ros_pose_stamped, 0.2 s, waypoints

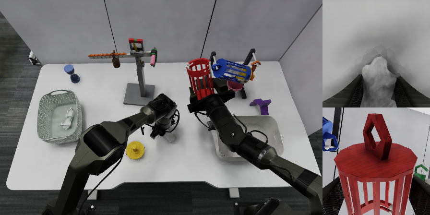R 377 -127 263, 91 21 -34, -28 95 -16, 71. L 328 4 18, 0 1 -100, 79 -62 0, 35. Camera -1 11 857, 46 0 -89, -1 -100 0
right_pose: {position: {x: 0.3773, y: -0.1265, z: 0.2628}, orientation: {x: -0.163, y: 0.803, z: 0.017, w: 0.572}}
right_gripper: {position: 0.0709}
left_pose: {position: {x: 0.3279, y: 0.0035, z: 0.0184}, orientation: {x: -0.899, y: -0.437, z: -0.005, w: 0.005}}
left_gripper: {position: 0.0352}

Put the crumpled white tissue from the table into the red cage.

right_pose: {position: {x: 0.3772, y: -0.1266, z: 0.2626}, orientation: {x: -0.163, y: 0.803, z: 0.017, w: 0.572}}
right_gripper: {position: 0.0306}
left_pose: {position: {x: 0.3282, y: 0.0038, z: 0.0329}, orientation: {x: -0.899, y: -0.437, z: -0.006, w: 0.004}}
left_gripper: {position: 0.0305}
